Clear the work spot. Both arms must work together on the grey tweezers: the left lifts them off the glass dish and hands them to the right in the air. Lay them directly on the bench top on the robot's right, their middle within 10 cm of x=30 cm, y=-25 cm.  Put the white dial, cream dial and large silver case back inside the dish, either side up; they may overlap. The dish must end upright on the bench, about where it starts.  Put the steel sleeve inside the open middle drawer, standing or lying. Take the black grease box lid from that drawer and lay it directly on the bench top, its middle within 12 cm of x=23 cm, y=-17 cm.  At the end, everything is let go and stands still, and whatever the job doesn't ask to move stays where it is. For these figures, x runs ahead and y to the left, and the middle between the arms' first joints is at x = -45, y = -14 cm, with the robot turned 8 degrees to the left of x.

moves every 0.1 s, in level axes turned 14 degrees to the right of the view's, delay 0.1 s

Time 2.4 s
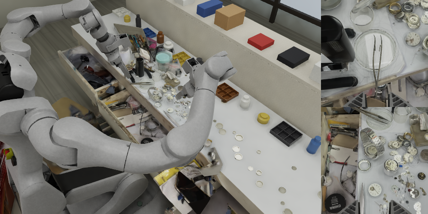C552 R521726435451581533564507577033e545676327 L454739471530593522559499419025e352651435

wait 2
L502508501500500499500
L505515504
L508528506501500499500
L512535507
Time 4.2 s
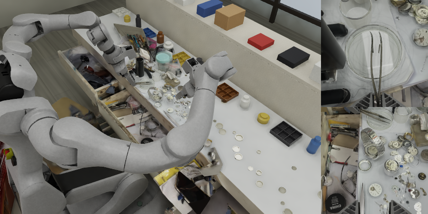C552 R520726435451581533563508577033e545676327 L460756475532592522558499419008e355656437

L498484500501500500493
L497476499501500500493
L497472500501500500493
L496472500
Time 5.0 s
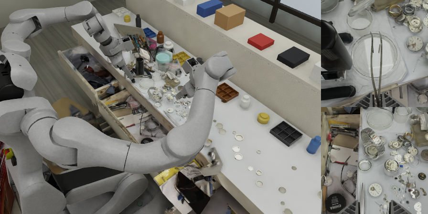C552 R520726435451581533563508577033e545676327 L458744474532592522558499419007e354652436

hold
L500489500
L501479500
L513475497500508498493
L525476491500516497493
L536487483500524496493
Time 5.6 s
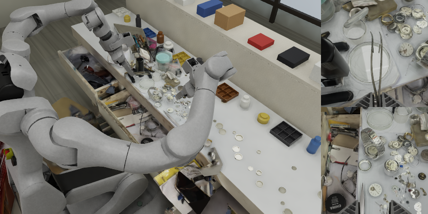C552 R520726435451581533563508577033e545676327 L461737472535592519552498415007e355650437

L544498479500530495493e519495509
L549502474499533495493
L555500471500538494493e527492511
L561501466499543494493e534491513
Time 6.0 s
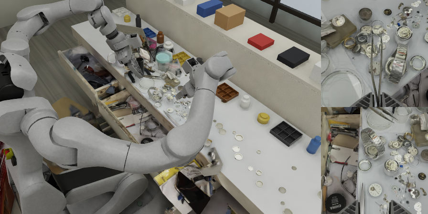C552 R520726435451581533563508577033e545676327 L475736466544589506522496403007e362650441

L568498463500549493493e543491515
L570497459501553493493e553494516
L568498456501556493493e563497515
L558501458502553495494e565499512
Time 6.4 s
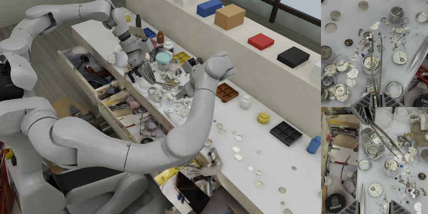C552 R520726435451581533563508577033e545676327 L495736457552584486483494402007e374649444

L546503463503547497494e564500508
L530502475502531498494e547499504
L521498487501514498494
L509498497501505499494
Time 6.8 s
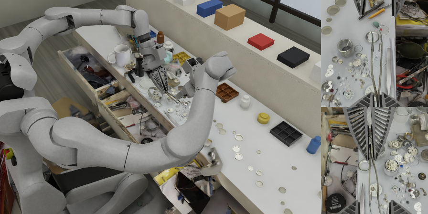C552 R520726435451581533563508577033e545676327 L507737447545583467444497417007e390649446

L503500498
hold
hold
hold
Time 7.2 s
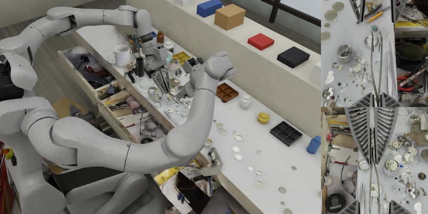C552 R520726435451581533563508577033e544676327 L508736447544583466442498419007e392649446

R495507503
R491514507
R488521508
R487524509e499500503
R490520506e501495501
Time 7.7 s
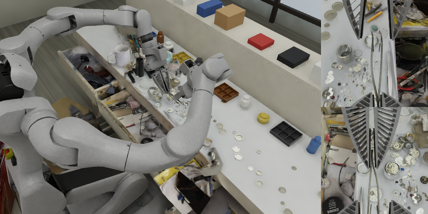C552 R516732437450580533563508577033e544678328 L508737446544583466441498419007e392649446

R498505507
R501500504
hold
R501500500500500499475
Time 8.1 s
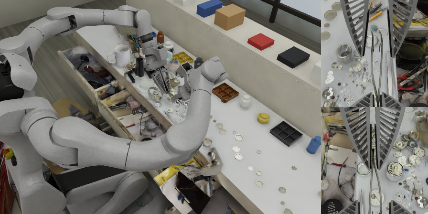C552 R515736439450581533563508577033e544677328 L508737446544583466441498419007e392649446

R501499500500500499475
R501499500500501499491e503492499
R501499500500501500494e503492499
R502498500500500500494
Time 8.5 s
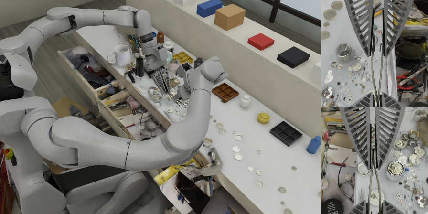C552 R515736439451581533564508577015e544676328 L508737446544583466441498419007e392649446

R502498501500500500494
hold
hold
hold
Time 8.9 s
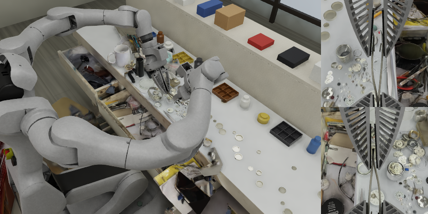C552 R515736439451581532564508577015e544675328 L508737446544583466441498419007e392649446

L500500500500500500524
L500500500500500500524
L500500500500500500518
Re503492498
R508501497e504490495 L498491501
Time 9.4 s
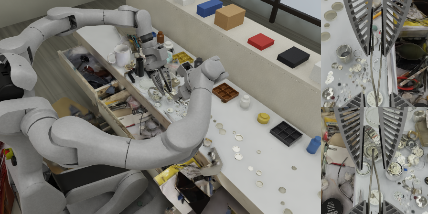C552 R515736439451581532564508577015e545674328 L508737446544583466441498419029e392648446

R519497496 L497482502500501500500e499483498
R536504494500505500490 L503484498505508501500e513478497
R551511494500509500490 L513486495511515501500
R562520500500516500490 L521497485515522503500
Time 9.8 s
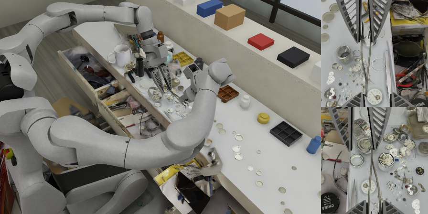C552 R525735438452581535567507574015e546673326 L508733447540585467436501423029e396643445

R562526504499520501490 L525506481517526504500
R560526506499522501490 L528509477517527504500
R558526507500522501490 L528510477517527504500e554482477
R553525506500520502490 L528510477517527505512e554481472
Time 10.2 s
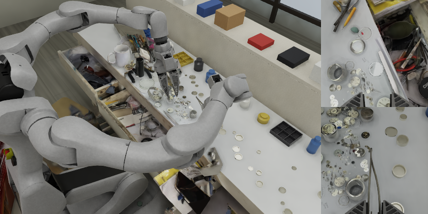C552 R551744442464581547585506553015e545675324 L515738441525594477414511451030e413639441

R549524505499519502490 L532504480518527504512
R541522506499516501490 L529508478518527504507
R533521505500513501490 L527511477517527504500
R519522504500508501490 L527511477517527505500e545494455
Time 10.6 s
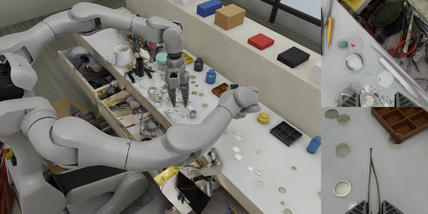C552 R572752445476581554595507530015e543679328 L525742435513599495401512489041e433635429

R509523502500504501490 L526511477517527505500e544495450
R501518502 L527505479515524503500
R499513501 L522505483513520503500
R498506502 L514505488508513502500
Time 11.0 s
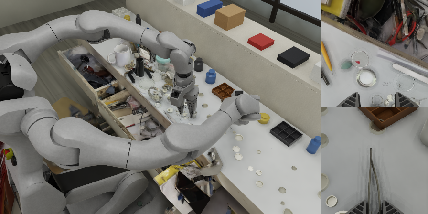C552 R576759446479581555597508525015e541682331 L534747429508599514403505524041e447634413

R499502501 L507504490505508502500
L503502497503504501500e507498486
L501502498e504497490
L502496499
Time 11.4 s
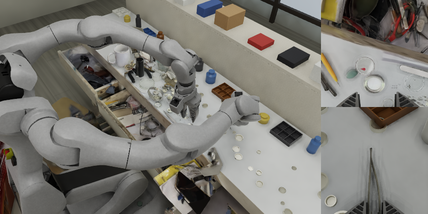C552 R576760446479581555597508525015e541682331 L537749427507598519406501534041e452636406

L501498498
hold
R499502500
hold
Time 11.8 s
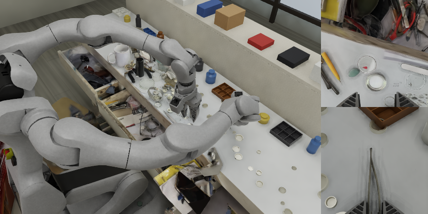C552 R576760446479580556597508525015e541682331 L537748427508598520406501534041e452635405

hold
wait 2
R500500500500500500516 L501507502
R500500500500500500516 L502515504
R500499500500500500513 L502524505
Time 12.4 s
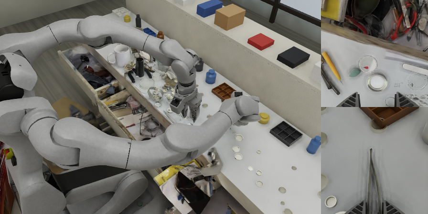C552 R575760446479580556597508525022e541682331 L538749427508598519406501534041e452636405

R500498500 L502529505
R501493498 L501525503
R502489496 L500520502
R503479492 L500512501
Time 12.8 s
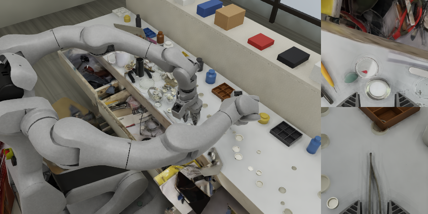C552 R575759446479580556596508525029e541682330 L539758429508598519406501534041e455642403

R504470490 L500508501
R505473492 L500504501
R504480495 L499503500
R502489497
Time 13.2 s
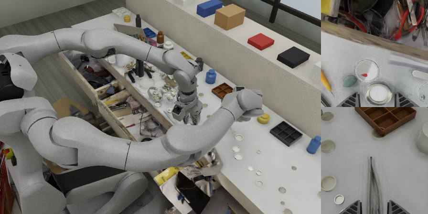C552 R576750443479581555596508525029e544678327 L539761429508598519406501534041e455645402

R501494499 Le502500496
R501497500 L500500503e502500496
R501497500 L500499502
R501497500 L499500501500500500486
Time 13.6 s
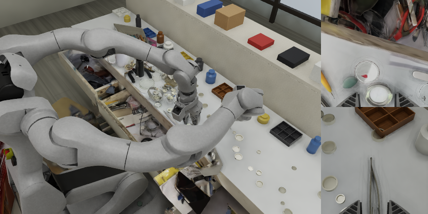C552 R576749442479581555596508525029e544677326 L539761429508598519406501534041e456645401

R500497500 L498501501500500501486
R500498500 L500499502500499500494
hold
L500498499
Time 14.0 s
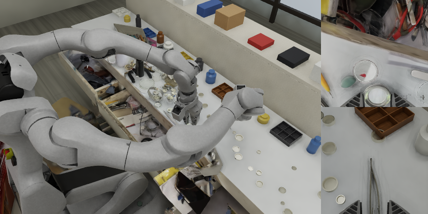C552 R576748443479580556596508525029e544677326 L538761429508598519406501534031e456645401

L500495500
L500486499500500500490
L500477499
L500473499
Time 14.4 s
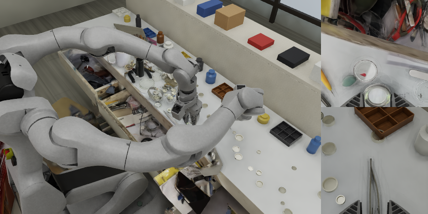C552 R576748443479580556596508525029e544677326 L538757429508598519406501535030e455642402

L500473499500500500504
L500483500
L500493500
L500499499500500500490
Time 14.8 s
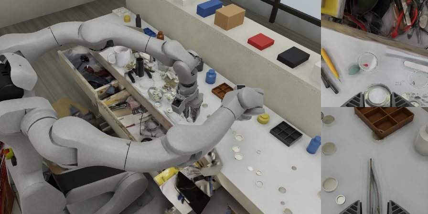C552 R576748443479580556596508525029e544677326 L538750429508598519406501534030e454638403

hold
L500499500500500500504
hold
hold
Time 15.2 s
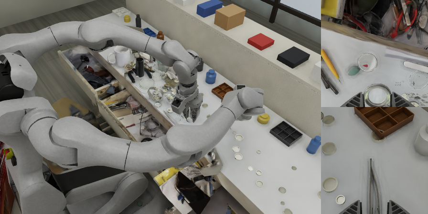C552 R576748443479580556597508525029e544677326 L538750428508598519406501535030e454637403

L500500500500500500490
hold
R491500500498499499500 L493497506499498500504
R482499501495497498500 L485495511499496500500
